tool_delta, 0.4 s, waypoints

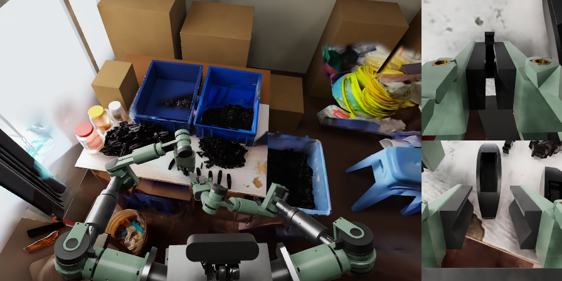R -34 1164 551, -14 70 70, 98 -1 20, 30. L -105 1158 588, 0 100 0, 98 0 -17, 6. Camera 1188, 1 83 56, 100 -1 0

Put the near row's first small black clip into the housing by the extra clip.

R500500502500499500502 L499500493500500500495
